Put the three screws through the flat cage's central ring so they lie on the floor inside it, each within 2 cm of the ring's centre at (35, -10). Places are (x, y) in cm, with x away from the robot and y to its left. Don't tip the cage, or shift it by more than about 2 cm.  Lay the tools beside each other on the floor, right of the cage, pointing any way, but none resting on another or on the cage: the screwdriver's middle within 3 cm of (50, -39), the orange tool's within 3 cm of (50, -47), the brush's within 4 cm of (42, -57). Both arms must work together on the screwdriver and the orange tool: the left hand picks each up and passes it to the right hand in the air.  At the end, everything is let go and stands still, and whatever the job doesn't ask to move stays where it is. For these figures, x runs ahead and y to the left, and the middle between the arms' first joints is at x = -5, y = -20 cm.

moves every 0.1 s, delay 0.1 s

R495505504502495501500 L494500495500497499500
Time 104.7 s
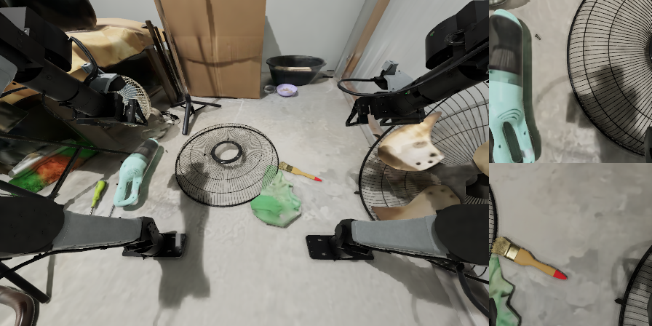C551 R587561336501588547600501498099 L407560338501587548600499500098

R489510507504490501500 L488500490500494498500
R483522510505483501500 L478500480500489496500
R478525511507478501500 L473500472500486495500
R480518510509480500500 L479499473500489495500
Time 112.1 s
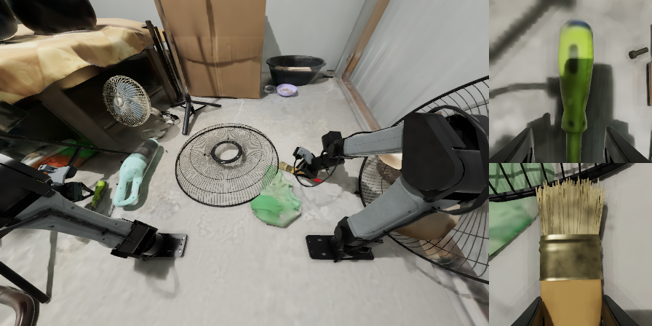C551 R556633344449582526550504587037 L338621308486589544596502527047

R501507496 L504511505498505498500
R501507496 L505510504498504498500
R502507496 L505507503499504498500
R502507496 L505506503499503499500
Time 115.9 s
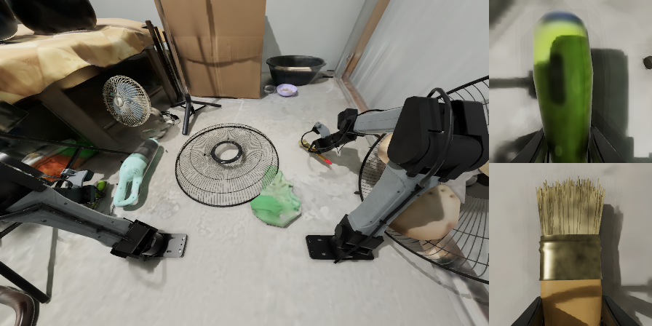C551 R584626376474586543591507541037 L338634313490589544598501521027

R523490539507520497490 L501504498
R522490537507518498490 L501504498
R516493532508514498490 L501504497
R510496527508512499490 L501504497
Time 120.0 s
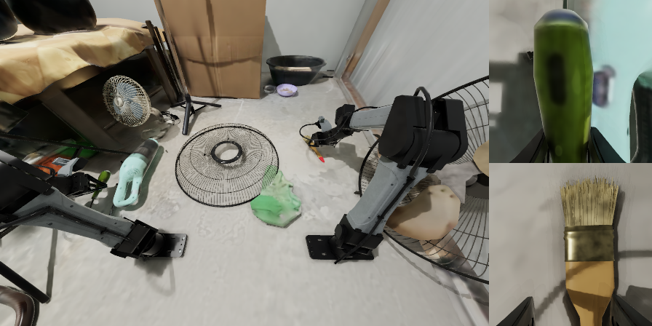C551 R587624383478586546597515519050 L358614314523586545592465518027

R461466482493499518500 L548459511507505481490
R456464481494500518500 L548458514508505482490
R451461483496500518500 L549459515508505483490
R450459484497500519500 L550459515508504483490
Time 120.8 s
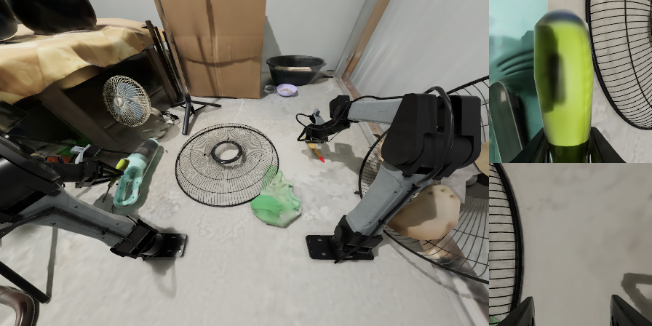C551 R566613376455581537589543514052 L381603320551573545580440507027

R455473479496501517500 L553473513505501481490
R463474483498500514500 L543474510505500485490
R464472486499501515500 L542473509505499484490
R463471487499502516500 L543473511505499484490
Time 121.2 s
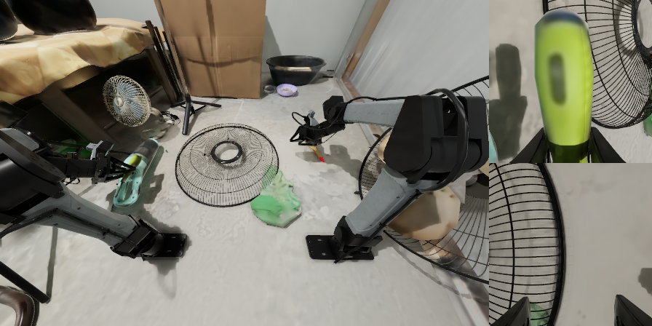C551 R555610371446578533584554510055 L393601323561566543572431503027

R457470485499502517500 L550473513505500481490
R464472488500500514500 L542475510504500484490
R464470489502501515500 L540474510504499484490
R464470490502503516500 L541473511504498483490
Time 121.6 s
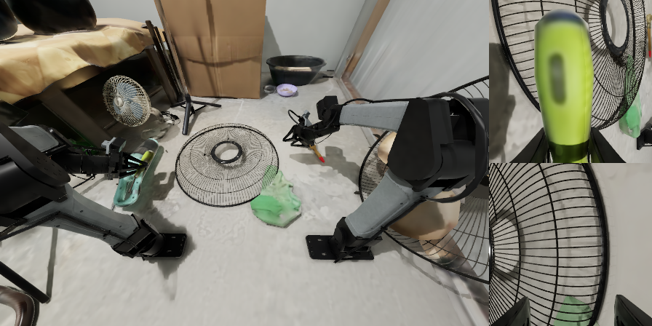C551 R544607368438572532577564506055 L405599327570558541564423500027

R459469486501503518500 L548473512504499481490
R465469491502502515500 L537475511505499484490
R466467492503503516506 L535475512505498484490
R465467492504504516506 L536475514505498483490
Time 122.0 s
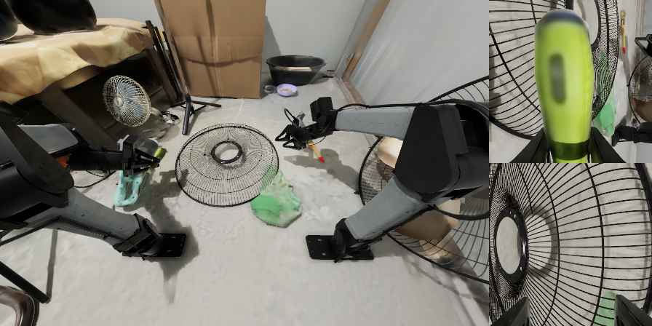C551 R534603364431565533569572502058 L417596329579549538553415498027

R460467488503504518500 L544474515504499481490
R467469492504503515500 L534475512505499484490
R468466495505504516500 L532474514505498484490
R467465494506505517500 L533473516504498484490
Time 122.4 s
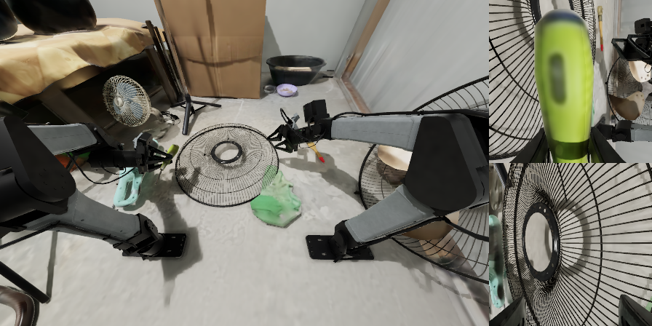C551 R524600360425556535560580498061 L429595332585539535543410498027

R461464491506506518500 L542473517504500482490
R470467494507505514500 L531474513504499485490
R471464497508507515500 L527471515506497485490
R470462498508509517500 L527469518507497485490
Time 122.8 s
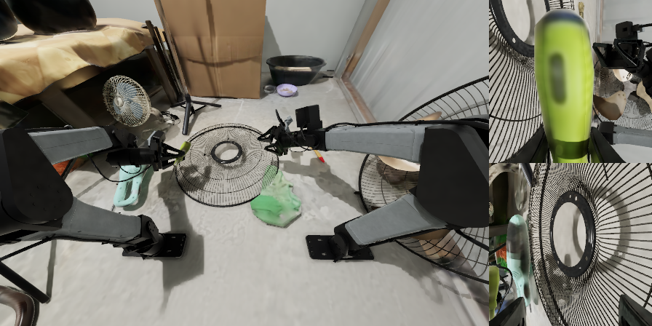C551 R513597356420547537549587496061 L440593335589531534533406499027

R466462494508510519500 L534466518508499485490
R460459492509509521500 L538460518510500482490
R462456495510510522500 L537455520511499480490
R465455497510511523500 L538453518512498479490
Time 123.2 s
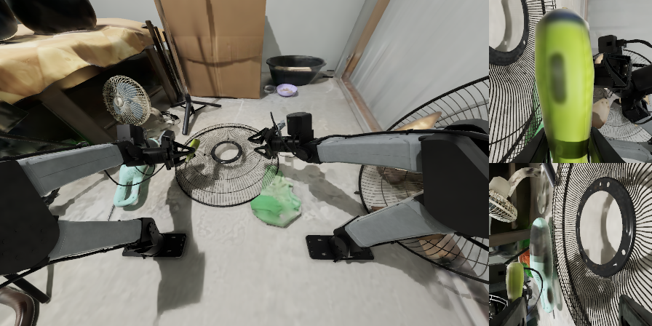C551 R501594351417535543536593494061 L451592337591521536522403501027

R466456498510511524500 L545454514512501478490
R468461499509511523500 L548456512512502478490
R472468501508510522500 L546460511511502479490
R483472504507509517500 L536464508510500482490
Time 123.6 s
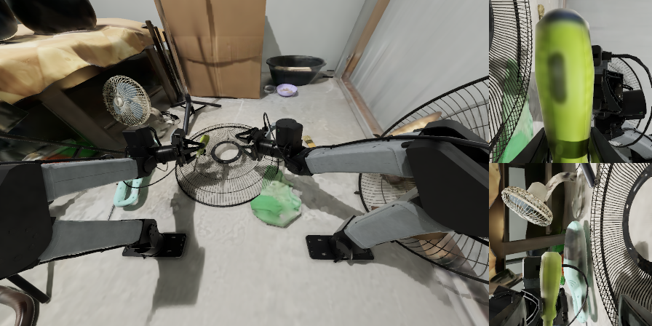C551 R488587348415518550519598498061 L462589340594509533509400502027

R488474505506507515500 L527465506511500485490
R489476505506506514500 L516465505512499489490
R487479503506504513500 L507468507513498492490
R487482502506503511500 L504474506511498494490
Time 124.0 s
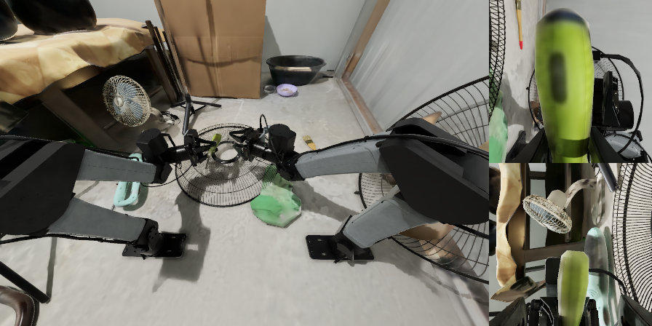C551 R484586348416509554509600499061 L470587340595499530498400503027

R489479502506503511500 L505480505510499496490
R493476502506503510500 L504482504509499497490
R493477503506502509500 L502481504510498498490
R493479504506502508500 L500481504510498498490
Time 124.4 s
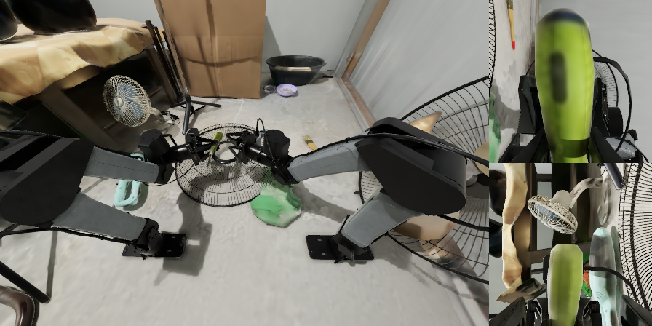C551 R481586348417504555504600499061 L472586341596497529496400503027

R491482505505501507500 L499482504510498498490
R491482504505501507500 L499482504510498498490
R493480503505501507500 L499483504510498498490
R496478502506501506500 L499485504508498499490
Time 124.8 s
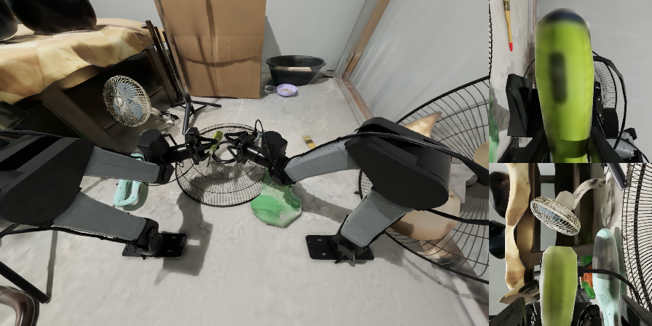C551 R479588349417502556502600499061 L472585341595495530495400500027

R497478502505501505500 L499488503506498499490
R497479502505501505500 L500491503504499500490
R497480501505501505500 L500493501503499500490
R498482501505500504500 L500495500
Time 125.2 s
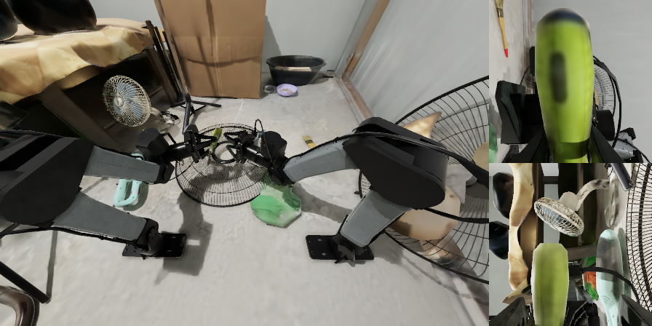C551 R479585349417499556500600501061 L472583342595494531494400496027

R499488500503500503500 L500497499
R500494500
R500497500
hold
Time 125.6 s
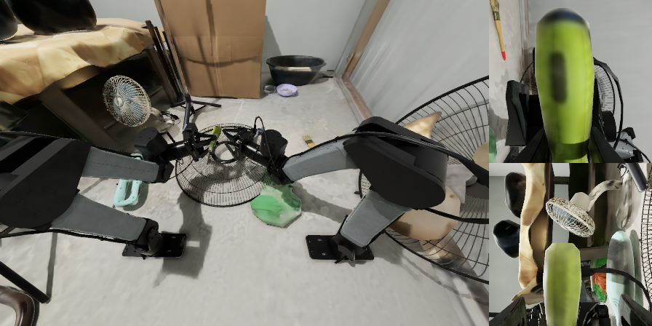C551 R478582350418495556497600504061 L472581342595493531494400494027

L500502500
hold
hold
hold
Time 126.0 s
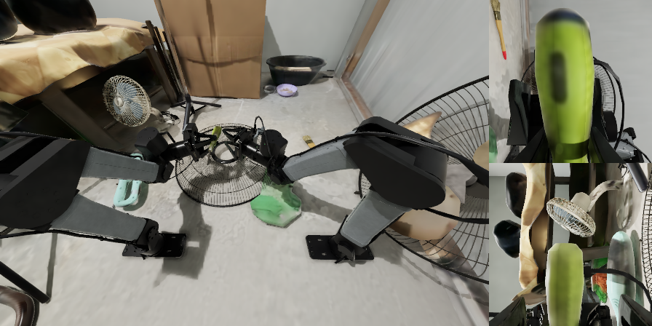C551 R478582350418495556497600504061 L472582342595493531495400495027

hold
hold
hold
R498501504499504499500
R495502509497507499500
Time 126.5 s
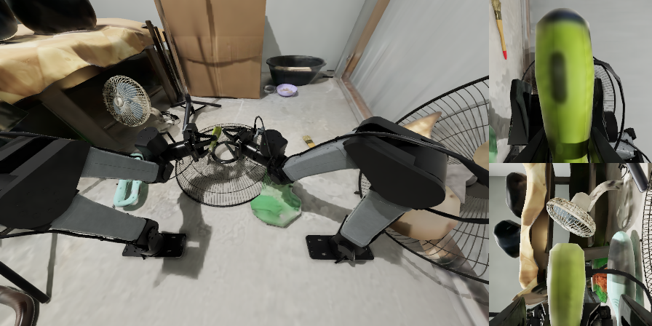C551 R478582350418495557497600504061 L472582342595493531495400495027

R487501512497507499500
R483505514496506498500
R484512514495505497500
R486518513494504496500
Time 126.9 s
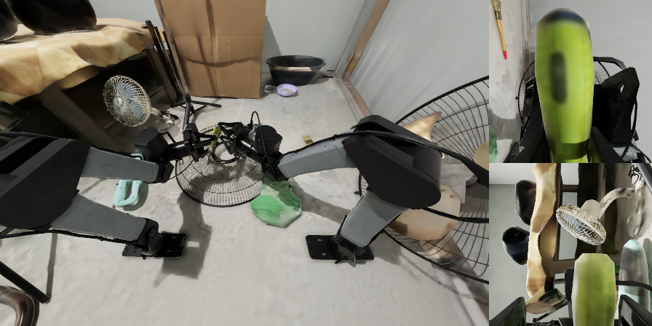C551 R473577353421492561495600506061 L471582342595493532495400495027

R489518511495502496500
R490516510496501496500
R491515508496501497500
R493515506496501497500
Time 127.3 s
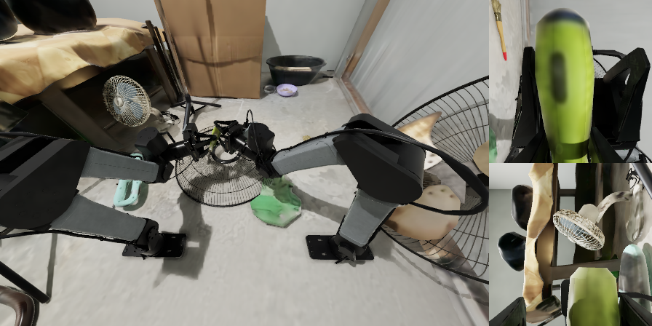C551 R470577356422493562495600505061 L471582342595493532495400495027

R493515506496501497500
R492515506497500497500
R492515507497500497500
R494516505497500497500
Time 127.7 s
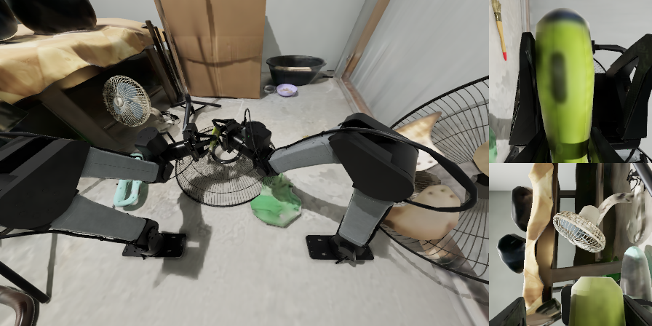C551 R468577357422493563495600505061 L472582342595493532495400495027

R496515503497500497500
R498515502497500497500
R498515502497500497500
R498515502497500497500
R498515502497500497500
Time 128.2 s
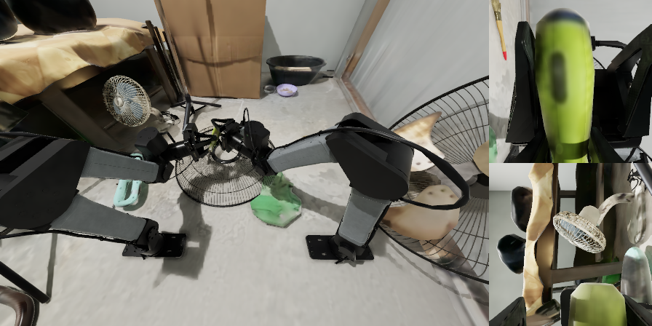C551 R468577358422493563495600504061 L472582342595493532495400495027

R498514501497500497460
R499509501498500498460
R500504500499500499460
R500501500499500499470
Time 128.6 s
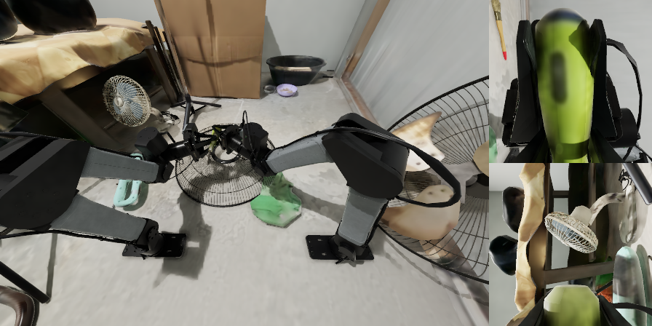C551 R468581358422497563497600502031 L472582342595493532495400495027

R500501500499500499471
R500501500499500499471
hold
hold
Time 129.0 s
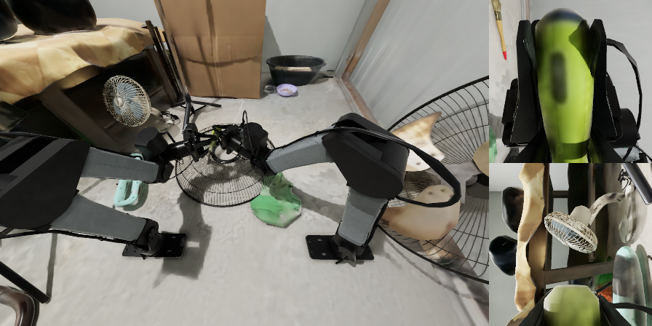C551 R467581358422497563497600502031 L472582342595493532495400495027

hold
hold
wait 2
L501500500501501500522
L500500500501500500522
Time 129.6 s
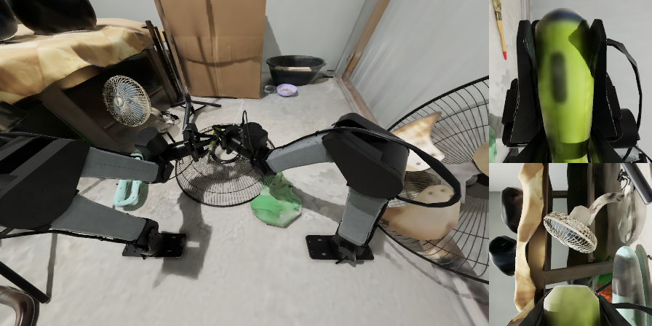C551 R467581358422497563498600501031 L471582342595493532495400496027

L500500500501500500520
R501492499503500503490
R501492499503500503490
R501492499503500503490
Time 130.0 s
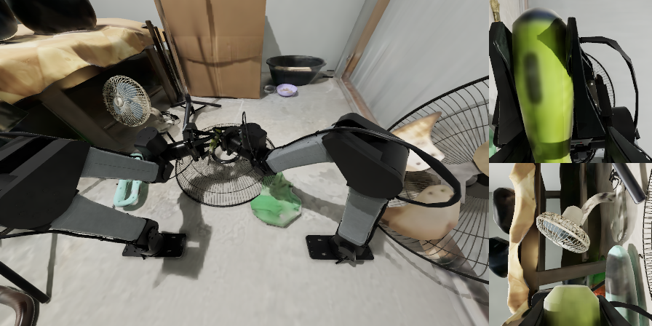C551 R467583358422501563500600499031 L471581342595493532494400494047

R501492499503500503490
R501492499503500503490
R501493499503500502490 L500502500
R500495499 L492503494499503500500
R500498499 L483504487499506501500
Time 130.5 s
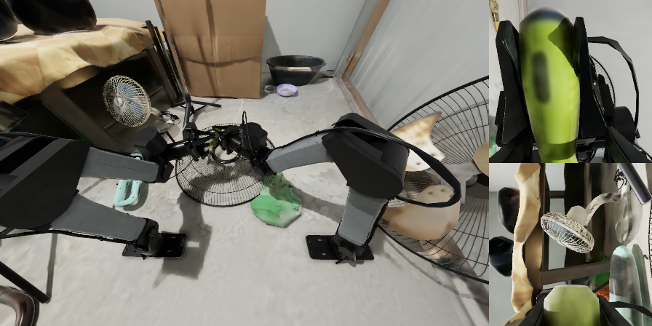C551 R467581358422498563498600501031 L472581342595492531494400493047

L472511484496505502500
L464520483492503503500
R501503500 L471521483490503503500
R503508502498496496490 L471518480491502507500
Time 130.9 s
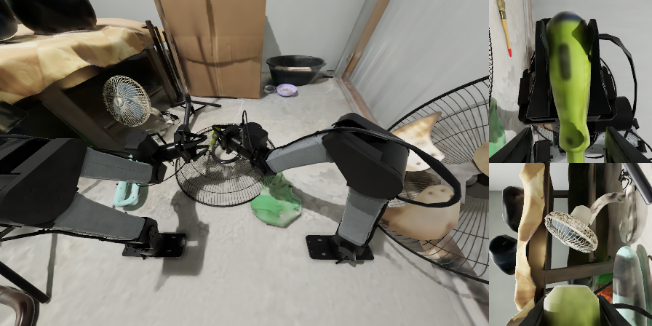C551 R467581358422497563498600502031 L461584340595495530497400495047

R506513503497492492490 L469518477491501511500
R505512502497492493490 L476516480492501509500
R515517510495491488490 L477519481491500511500
R522519514494489484490 L473523478490499513500
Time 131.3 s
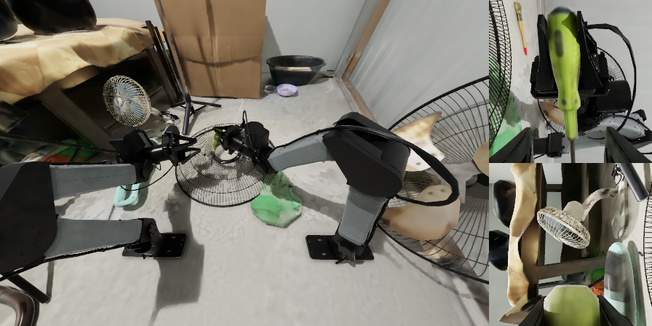C551 R469584359419502559503600500031 L454584337595504531506400493047

R519514511494491486490 L478519477491499511500
R522510513495491486490 L472517471493500515500
R522506514496490485490 L466517465493501519500
R518502512497489487490 L468518464492502519500
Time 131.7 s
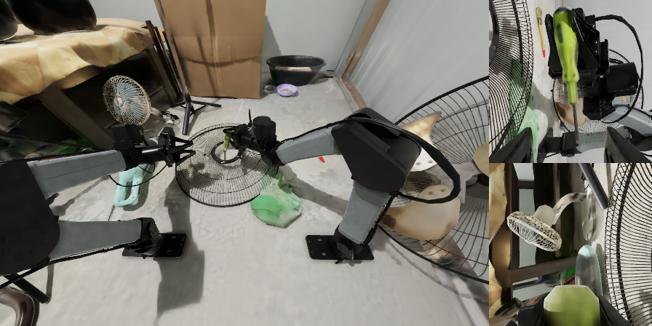C551 R477592364417519553519598494031 L448588338593513534516401494047

R524501517497491486490 L462522459489503522500
R526504518497491484490 L457523453488504524500
R523505514497491485490 L460520451488506522500
R525507515498491484490 L461520448487507521493
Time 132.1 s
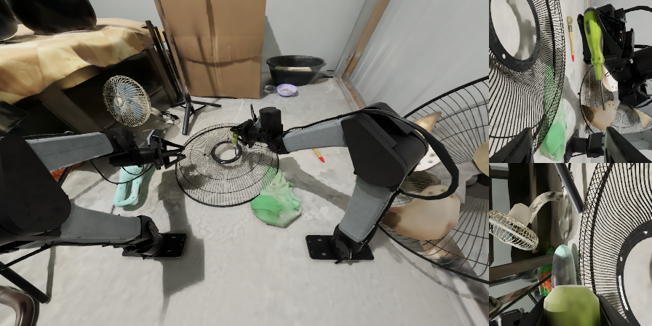C551 R486594373418531549532594494031 L435593335586532539536407496047

R526513515497491482490 L467518446486508518493
R524516514496491482490 L477515451486508513495
R526521516495492481490 L478514456487506512500
R528529516494492480490 L475513460487504512500
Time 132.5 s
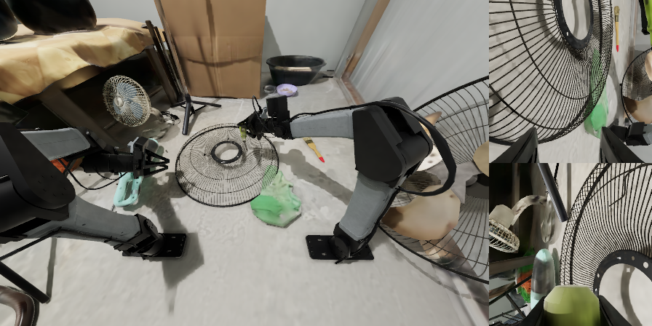C551 R493593380422541546546589499031 L422599325578552535555417500041

R527532513493493481490 L476512463488502511500
R529532514493493480490 L474510464488502511493
R529529513494493480490 L474509463489502511493
R528526514495493481490 L475507464489501510500
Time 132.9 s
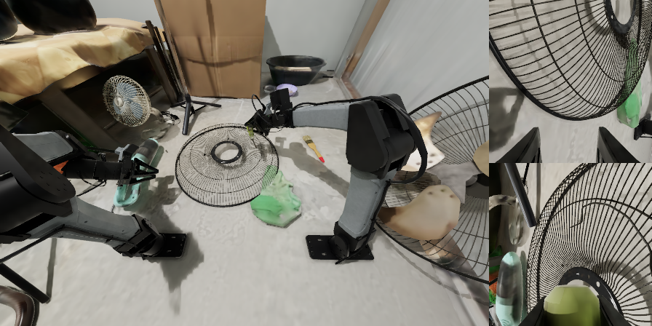C551 R501599387428556542562579501031 L410604318567566533569428504034

R531526514495494481490 L475507464489501510500
R533528514495495480490 L475507464490501510500
R533528514495495480490 L475506465490501510500
R534528515496496480490 L473507465491501510493
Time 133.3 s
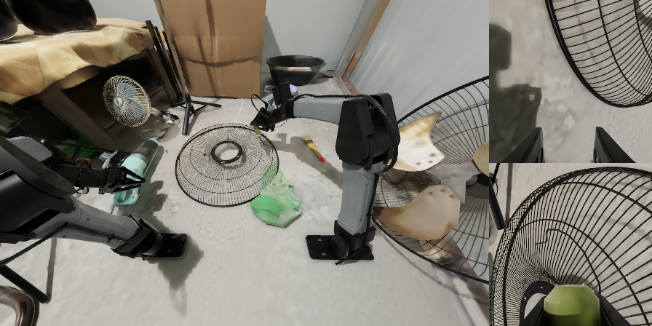C551 R509603394437566541574567505031 L398608311554578531580440509034

R535528515496496480490 L471507467492501511492
R536527515497497480490 L470508469493501511495
R537527515497497480490 L469510471493501511500
R538527515498497480490 L469511472493501511500
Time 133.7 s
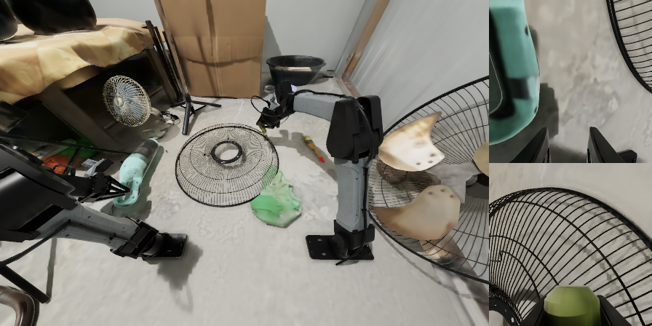C551 R518608402449575542585552510031 L385610303540587529589455512027

R537526516498497481490 L469513473493500511500
R538526517499498481490 L468515475493500512500
R539526518499499481490 L467516476493499513500
R537525517499499482490 L469517479494499512500
